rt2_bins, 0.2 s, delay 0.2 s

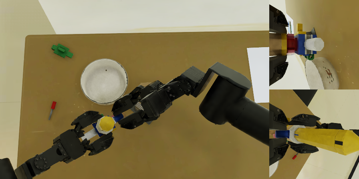R 339 8 210, -18 75 -64, 87 43 25, 17. L 328 58 153, 45 -72 -53, 89 43 18, 48. Camera 154 -16 1156, 27 -3 -96, -10 -100 0

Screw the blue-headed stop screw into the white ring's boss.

0 129 128 128 117 147 129 255 128 128 128 128 128 128 242
